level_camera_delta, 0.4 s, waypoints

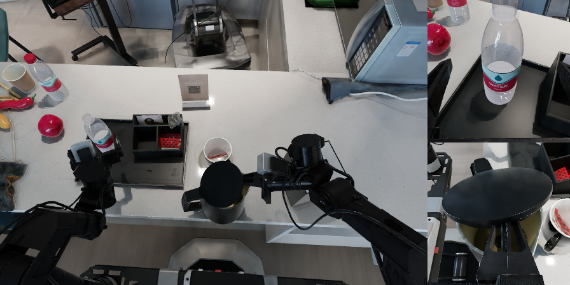R 64 635 205, -92 39 8, 9 2 100, 0. L -328 680 328, -36 21 91, 93 1 37, 100. Camera 855, 0 90 44, 100 0 0

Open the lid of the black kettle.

R460460488502500501500 L500500500500500500501
